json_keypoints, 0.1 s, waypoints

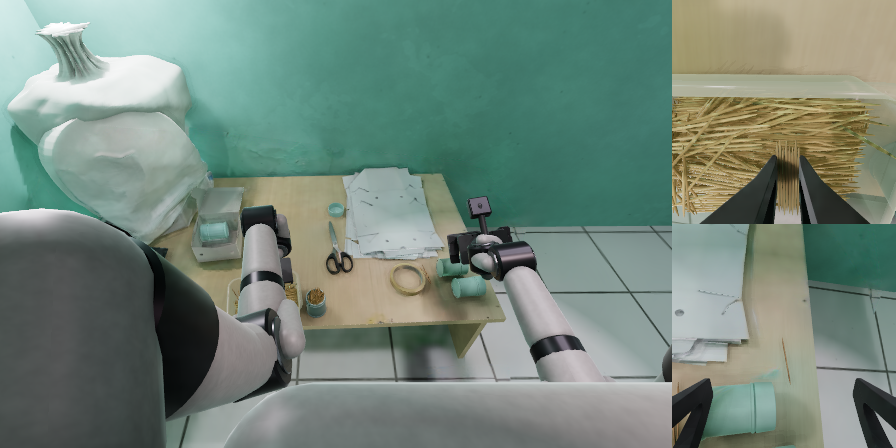R 594 -271 121, 75 -12 -65, 2 -98 20, 89. L 491 209 48, 0 0 -100, 19 -98 0, 14. Base. Camera 64 62 733, 69 0 -72, 0 -100 0
{"right": {"points": [504.2, -256.7, 199.5, 592.7, -217.2, 110.2, 595.1, -324.0, 131.8]}, "left": {"points": [490.5, 208.9, 168.4, 494.3, 192.5, 48.4, 487.8, 225.6, 48.4]}, "base": [0.0, 0.0, 0.000]}

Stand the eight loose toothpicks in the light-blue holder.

{"right": {"points": [504.1, -256.5, 200.2, 592.5, -217.1, 110.7, 594.9, -323.8, 132.4]}, "left": {"points": [488.6, 207.3, 198.5, 507.9, 194.6, 79.7, 501.7, 226.1, 79.6]}, "base": [-0.3, 0.2, 0.000]}
